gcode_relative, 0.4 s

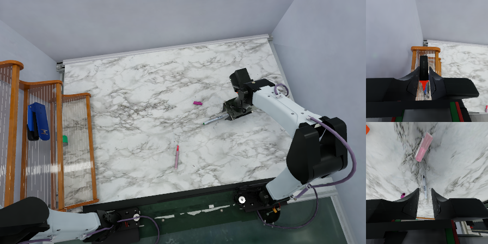R 355 -229 37, 6 -2 -100, -98 -20 -5, 35. L 482 517 338, 88 9 -47, 10 -100 -2, 25. Camera 149 -1 766, 27 -4 -96, -16 -99 0

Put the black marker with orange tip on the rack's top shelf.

T1 G91 G1 X0.0 Y0.0 Z0.0 A0.0 B0.0 C0.0 S35.0
T2 G91 G1 X-0.5 Y1.1 Z0.7 A0.0 B0.0 C0.0 S0.0
